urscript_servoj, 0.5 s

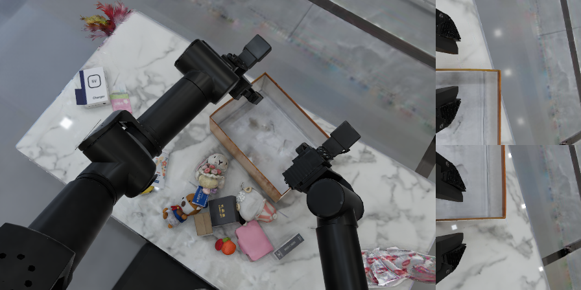R joints -40 -1 46 -58 -81 28 -65, 546 -26 103, 44 -12 -89, -29 -96 -1, 45. L joints -49 15 -27 -44 15 55 -15, 626 247 101, 43 -12 -89, -28 -96 0, 45. Camera 185 57 1122, 24 16 -96, 55 -83 0
servoj([-0.7009, -0.0228, 0.8055, -1.0205, -1.4081, 0.4852, -1.1362]) # right
rq_move(116) # right
servoj([-0.8630, 0.2539, -0.4720, -0.7765, 0.2700, 0.9600, -0.2617]) # left
rq_move(115) # left

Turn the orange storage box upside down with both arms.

servoj([-0.7430, -0.0137, 0.8527, -0.9342, -1.4284, 0.4651, -1.0903]) # right
rq_move(255) # right
servoj([-0.9280, 0.2225, -0.5223, -0.6062, 0.2877, 0.8579, -0.2801]) # left
rq_move(255) # left
